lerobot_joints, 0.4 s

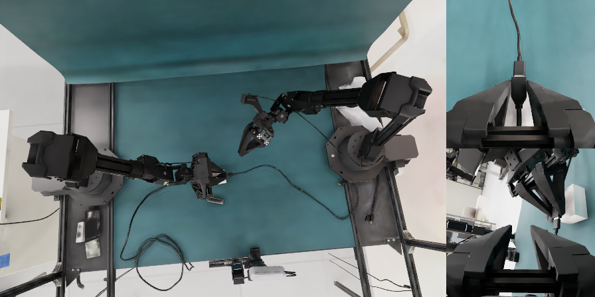R joints -30 11 40 -82 -68 103, 24 -53 157, -63 74 -24, 46 10 -88, 21. L joints -8 12 44 -19 -21 9, -40 18 63, 1 -81 -59, -100 -5 6, 16. Camera -154 16 1007, 22 -1 -98, -9 -100 -1
{"right_j1.pos": -30.4, "right_j2.pos": 10.9, "right_j3.pos": 40.2, "right_j4.pos": -82.1, "right_j5.pos": -68.0, "right_j6.pos": 103.2, "right_grip.pos": 31, "left_j1.pos": -8.3, "left_j2.pos": 12.3, "left_j3.pos": 44.4, "left_j4.pos": -19.5, "left_j5.pos": -21.3, "left_j6.pos": 9.1, "left_grip.pos": 24}

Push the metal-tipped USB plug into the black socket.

{"right_j1.pos": -30.9, "right_j2.pos": 10.5, "right_j3.pos": 40.5, "right_j4.pos": -82.4, "right_j5.pos": -68.2, "right_j6.pos": 103.3, "right_grip.pos": 33, "left_j1.pos": -8.3, "left_j2.pos": 12.2, "left_j3.pos": 44.8, "left_j4.pos": -19.4, "left_j5.pos": -21.3, "left_j6.pos": 9.2, "left_grip.pos": 0}
